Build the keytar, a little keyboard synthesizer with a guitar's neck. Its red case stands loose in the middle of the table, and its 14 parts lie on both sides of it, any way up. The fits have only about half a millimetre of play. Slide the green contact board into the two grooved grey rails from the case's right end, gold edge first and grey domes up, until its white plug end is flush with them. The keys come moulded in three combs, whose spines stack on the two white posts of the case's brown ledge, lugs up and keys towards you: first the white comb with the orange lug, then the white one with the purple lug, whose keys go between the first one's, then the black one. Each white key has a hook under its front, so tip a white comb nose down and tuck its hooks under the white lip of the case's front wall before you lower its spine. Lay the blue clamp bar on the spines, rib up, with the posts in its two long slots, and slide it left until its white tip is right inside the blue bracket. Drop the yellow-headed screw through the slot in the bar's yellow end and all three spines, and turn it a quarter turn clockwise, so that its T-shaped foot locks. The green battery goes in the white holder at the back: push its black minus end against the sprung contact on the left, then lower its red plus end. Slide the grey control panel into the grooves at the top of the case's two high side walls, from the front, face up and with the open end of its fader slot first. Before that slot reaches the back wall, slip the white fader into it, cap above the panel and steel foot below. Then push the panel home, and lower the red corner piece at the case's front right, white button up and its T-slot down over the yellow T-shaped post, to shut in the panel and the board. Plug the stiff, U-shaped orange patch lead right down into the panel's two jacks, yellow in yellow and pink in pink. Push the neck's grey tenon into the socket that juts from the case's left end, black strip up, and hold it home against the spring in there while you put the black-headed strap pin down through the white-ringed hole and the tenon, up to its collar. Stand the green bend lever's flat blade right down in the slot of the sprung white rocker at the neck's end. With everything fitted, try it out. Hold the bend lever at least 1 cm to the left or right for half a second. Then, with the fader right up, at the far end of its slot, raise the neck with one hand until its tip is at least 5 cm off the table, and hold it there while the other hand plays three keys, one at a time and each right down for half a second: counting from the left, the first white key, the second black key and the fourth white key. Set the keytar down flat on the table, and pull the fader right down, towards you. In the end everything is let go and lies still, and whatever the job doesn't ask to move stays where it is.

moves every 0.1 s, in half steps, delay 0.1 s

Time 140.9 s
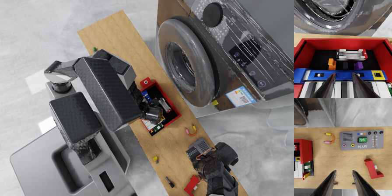C577 R550673221501600500552500415030 L510697285541587528557500418028

L493500510
L493500510
L496500507
L498500503
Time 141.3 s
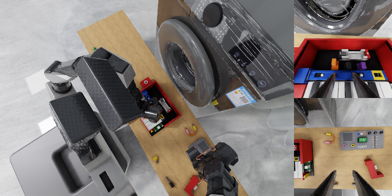C577 R550673221501600500552500415030 L509697287541587528557500418028

hold
hold
L499500502500500500514
L499500502500500500513
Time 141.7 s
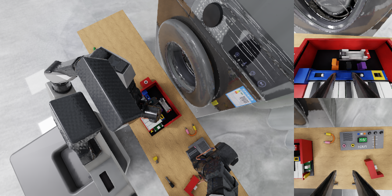C577 R550673221501600500552500415030 L509697287541587528557500418029

L499500502500500500510
hold
hold
hold
